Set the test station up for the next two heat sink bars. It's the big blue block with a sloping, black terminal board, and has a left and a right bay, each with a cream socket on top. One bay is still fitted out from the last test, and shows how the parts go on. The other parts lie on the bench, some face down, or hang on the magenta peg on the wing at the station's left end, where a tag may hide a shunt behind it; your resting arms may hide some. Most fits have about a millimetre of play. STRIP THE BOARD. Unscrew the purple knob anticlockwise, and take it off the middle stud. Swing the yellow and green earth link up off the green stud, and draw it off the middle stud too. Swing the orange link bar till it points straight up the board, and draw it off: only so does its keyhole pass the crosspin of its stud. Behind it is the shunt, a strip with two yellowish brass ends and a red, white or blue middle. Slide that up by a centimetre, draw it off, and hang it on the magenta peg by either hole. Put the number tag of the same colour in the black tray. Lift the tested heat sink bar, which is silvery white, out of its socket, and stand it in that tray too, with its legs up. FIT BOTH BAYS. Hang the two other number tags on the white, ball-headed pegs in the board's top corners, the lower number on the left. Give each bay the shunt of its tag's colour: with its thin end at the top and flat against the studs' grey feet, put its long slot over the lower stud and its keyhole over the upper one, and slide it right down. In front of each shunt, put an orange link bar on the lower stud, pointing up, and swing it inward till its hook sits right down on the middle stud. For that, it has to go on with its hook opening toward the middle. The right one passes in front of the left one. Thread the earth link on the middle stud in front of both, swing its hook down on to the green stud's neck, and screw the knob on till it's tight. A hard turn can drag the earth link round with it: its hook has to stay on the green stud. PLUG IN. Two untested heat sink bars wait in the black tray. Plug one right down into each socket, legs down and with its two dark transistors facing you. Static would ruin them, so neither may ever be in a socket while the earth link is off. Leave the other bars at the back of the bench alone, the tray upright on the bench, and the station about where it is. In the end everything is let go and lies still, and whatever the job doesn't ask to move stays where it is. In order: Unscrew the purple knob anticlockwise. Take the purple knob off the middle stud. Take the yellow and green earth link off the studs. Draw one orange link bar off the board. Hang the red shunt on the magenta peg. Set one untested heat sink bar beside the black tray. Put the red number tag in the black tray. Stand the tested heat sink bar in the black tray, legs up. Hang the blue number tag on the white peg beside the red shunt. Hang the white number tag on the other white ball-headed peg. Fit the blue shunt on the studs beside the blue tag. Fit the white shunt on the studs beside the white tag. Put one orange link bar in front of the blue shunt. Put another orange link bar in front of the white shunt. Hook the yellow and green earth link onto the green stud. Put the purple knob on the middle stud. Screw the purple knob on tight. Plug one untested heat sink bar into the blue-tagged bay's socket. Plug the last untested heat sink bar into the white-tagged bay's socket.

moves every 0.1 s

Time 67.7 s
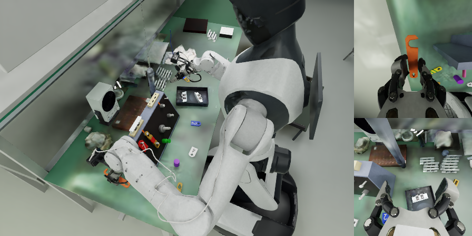C552 R489702488420557518525503597121e609697456 L431717332470595503547512587025e511652279

L508523502500502495490e496499502
L508522503500502495490e496498502
L508527501500503494490
L511532503501503493490
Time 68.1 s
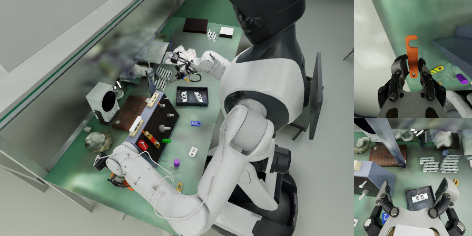C552 R489702488420557518525503597121e609697456 L435728332478597504551508585025e510654281

L508522503501502495490
L507517503501502496490
L506517503501502497490
L506516503501502497490
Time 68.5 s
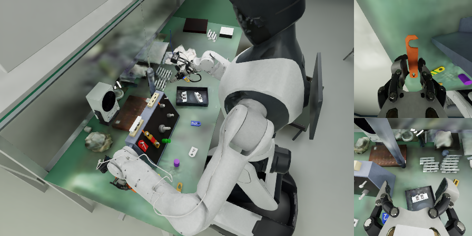C552 R489702488420557518525503597121e609697456 L438736333484598506554504584025e510656283

L506514503500502497490e496499502
L504511502e496497502
L502507500500501499490
L501506500
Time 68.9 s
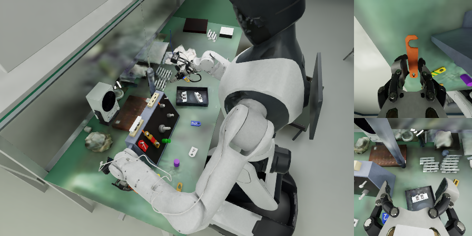C552 R489702488420557518525503597121e609697456 L440740333486599506555503583025e509657284

L501506501501501498490
L502506503
L501505502
L502505503500501499490
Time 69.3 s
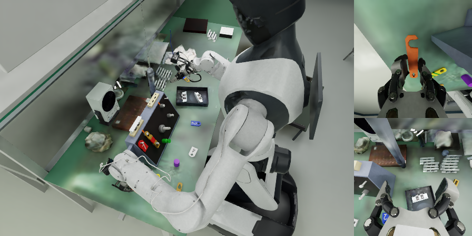C552 R489702488420557518525503597121e609697456 L441742334488599506556501583025e509657284

L501503502
L500501502e497497500
hold
hold
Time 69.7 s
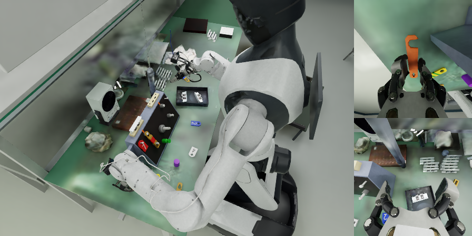C552 R489702488420557518525503597121e609697456 L441743334489599506557501582025e508657285

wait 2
L499501500
L499504501
L500506501
L501507502
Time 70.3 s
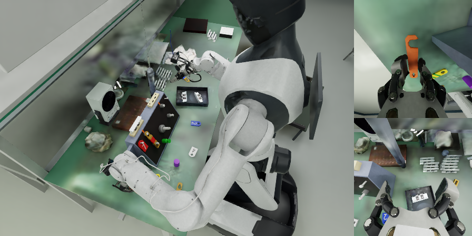C552 R489702488420557518525503597121e609697456 L441744334489599506556501583025e508657285

L501505501
L501505501
L501506501
L502508501501500499490
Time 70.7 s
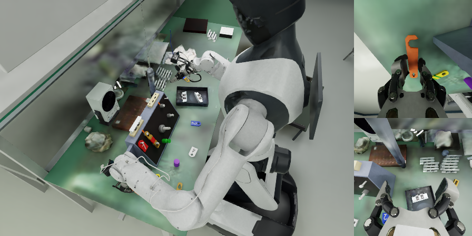C552 R489702488420557518525503597121e609697456 L440746334489599507556501583025e508658286

L502508501
L502506501
L502505502
L501506502
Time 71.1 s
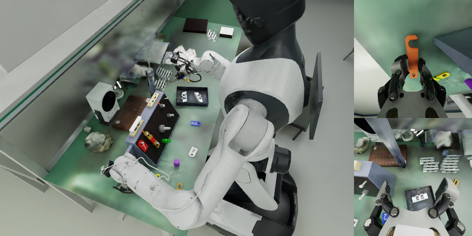C552 R489702488420557518525503597121e609697456 L441748334489599507556500583025e508659286

L501507501
L501507501
L501505501
L502504502
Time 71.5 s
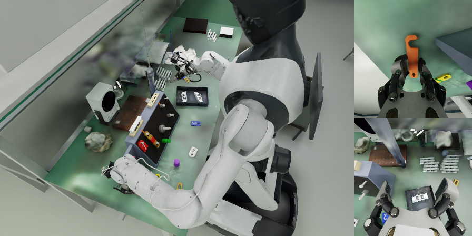C552 R489702488420557518525503597121e609697456 L441750334489599507556500583025e508660287

L501503502
L501503501
L501503501
L501503501
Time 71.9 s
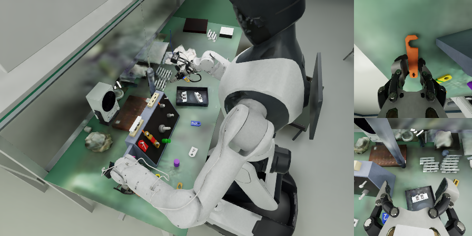C552 R489702488420557518525503597121e609697456 L441751334489599507556500583025e508660287

L501503502
L501503501
L501502502
L502502501
L500500500
hold
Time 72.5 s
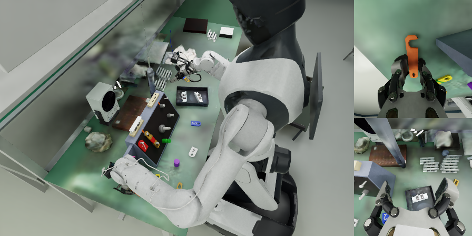C552 R489702488420557518525503597121e609697456 L440751334489599507556500583025e508660288

hold
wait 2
L501500500500500500514
L501500500500500500513
L500500500500500500510
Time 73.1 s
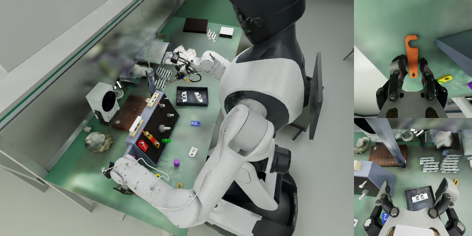C552 R489702488420557518525503597121e609697456 L440751334489599507556500583035e508660288

hold
hold
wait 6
L500495500
L500490500
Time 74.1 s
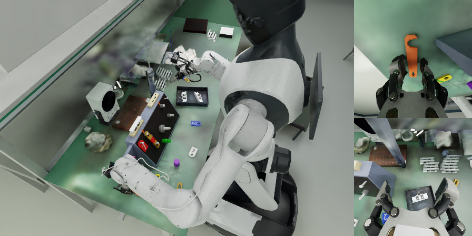C552 R489702488420557518525503597121e609697456 L441750334490599507556500583036e508660287

L499485500
L499482500
L499486500508497503505
L499491501515494505505
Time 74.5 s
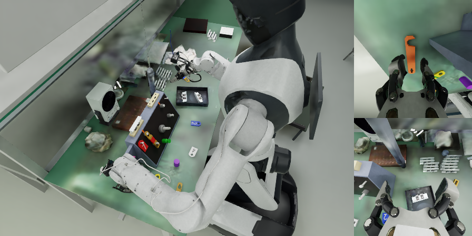C552 R489702488420557518525503597121e609697456 L440744335486598515554494584039e510657283

L502496495516494505500
L504496496516494505500
L505496494516493505500
L506496495516493505500
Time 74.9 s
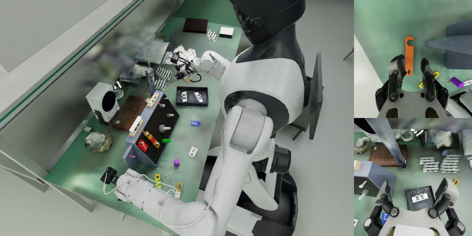C552 R489702488420557518525503597121e609697456 L441742335476589538547476585041e517652275

L508497493516493505500
L509497493516493504500
L511497492515492504500
L511496492515491505500
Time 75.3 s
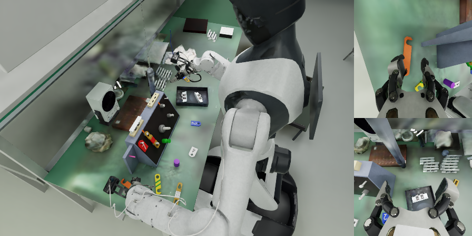C552 R489702488420557518525503597121e609697456 L443739334464575555539459582041e524646269

L514496492515492504500
L516497492515492504500e520497492
L516496494515490505500e523502494
L516495496515489504500
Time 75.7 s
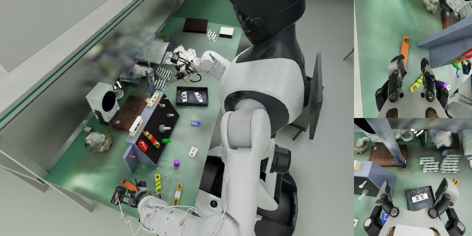C552 R489702488420557518525503597121e609697456 L448736332450558565533443576041e532645266

L517493501515490504500
L515492505515489505500
L517490511514488505500
L518488515513487505500
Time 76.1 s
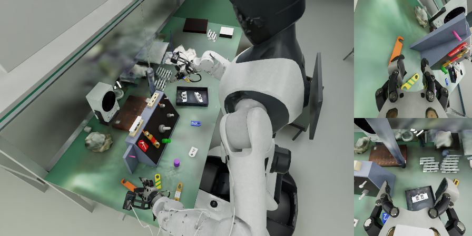C552 R489702488420557518525503597121e609697456 L454732334435539565526431567041e541649266

L519486522509488506500
L520486526505488506500
L518486526504490505500e530515507
L517487528500493504500e526514508
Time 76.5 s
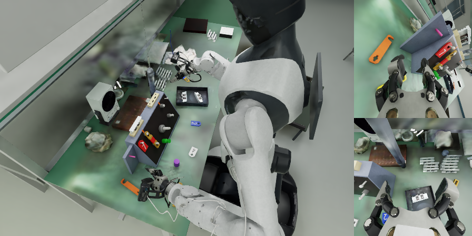C552 R489702488420557518525503597121e609697456 L461727344423530556521429567041e552654268

L514485529495493505500
L514483532494494505500
L510489522497497503500
L508489523494498504500
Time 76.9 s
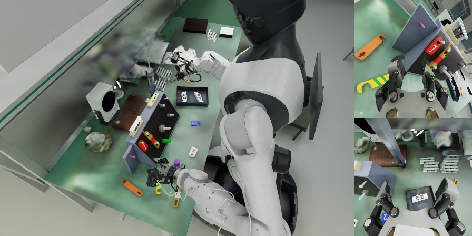C552 R489702488420557518525503597121e609697456 L466723353417530547520437575041e558659271

L508488528487498505500
L508486529491499504500
L505487527490500504500e501516511
L506488530485501505500
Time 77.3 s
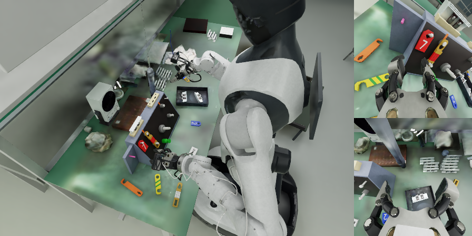C552 R489702488420557518525503597121e609697456 L469719363414533539523455587041e558664275

L505485533484502505500
L504487530485503505500
L501490520492502503500
L501493517492503502500
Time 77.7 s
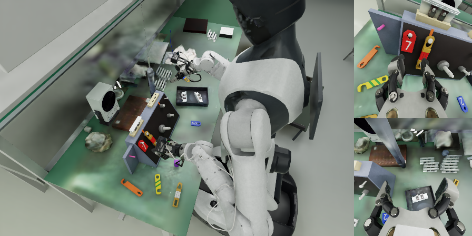C552 R489702488420557518525503597121e609697456 L470715373414536535527474593041e552670279

L500493516489503503500e493512511
L500492517490503504500e496513512
L500495511495501502500
L500496509496502501500
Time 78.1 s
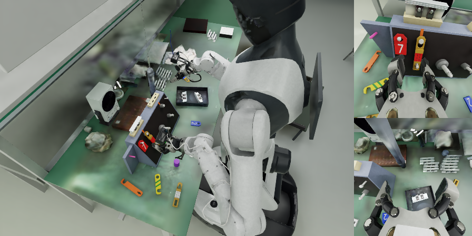C552 R489702488420557518525503597121e609697456 L470714378414538533531487594041e550674283

L500496508495502501500e501507507
L499495508495502502500e506508509
L500497506496501501500
L500497506496501501500
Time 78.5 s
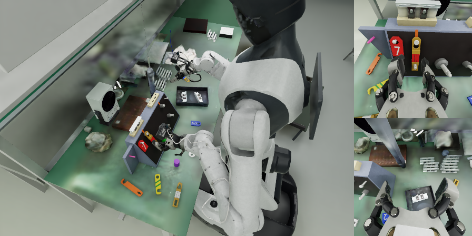C552 R489702488420557518525503597121e609697456 L471713380414539532533495594041e550676285

L499496507496501501500e505507509
L499496507496501501500e510508510
L500499503
hold
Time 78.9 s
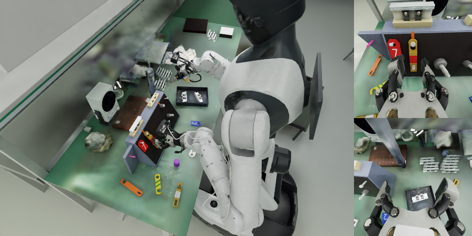C552 R489702488420557518525503597121e609697456 L470712382414539532534500594041e551678288

Le506501502
Le506501502
hold
hold
